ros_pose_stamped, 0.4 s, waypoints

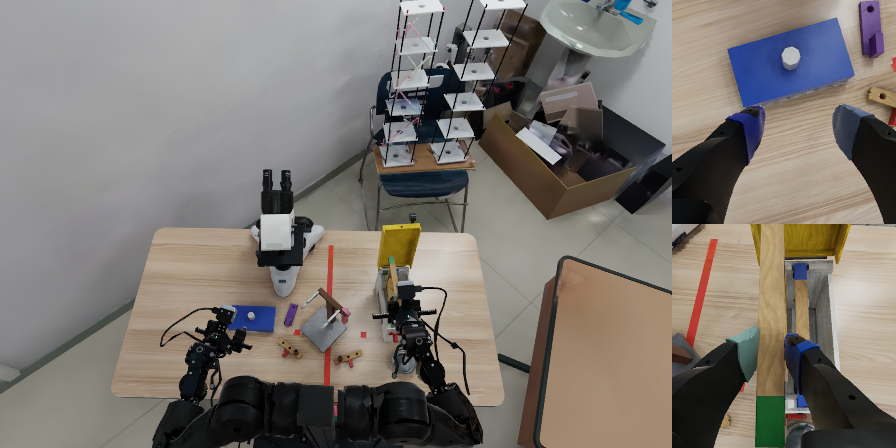R 322 -191 252, 77 8 -63, 12 -99 1, 16. L 256 274 146, 62 -18 -77, -28 -96 -1, 45. Camera -104 -26 1325, 52 1 -85, 3 -100 1
right_pose: {position: {x: 0.3216, y: -0.1911, z: 0.2525}, orientation: {x: -0.902, y: -0.055, z: -0.429, w: 0.020}}
right_gripper: {position: 0.0159}
left_pose: {position: {x: 0.2556, y: 0.2738, z: 0.1457}, orientation: {x: 0.930, y: -0.134, z: 0.339, w: 0.046}}
left_gripper: {position: 0.0446}

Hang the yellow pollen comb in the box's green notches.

right_pose: {position: {x: 0.3194, y: -0.1910, z: 0.1934}, orientation: {x: -0.904, y: -0.054, z: -0.424, w: 0.021}}
right_gripper: {position: 0.0000}
left_pose: {position: {x: 0.2555, y: 0.2738, z: 0.1458}, orientation: {x: 0.930, y: -0.134, z: 0.339, w: 0.045}}
left_gripper: {position: 0.0439}
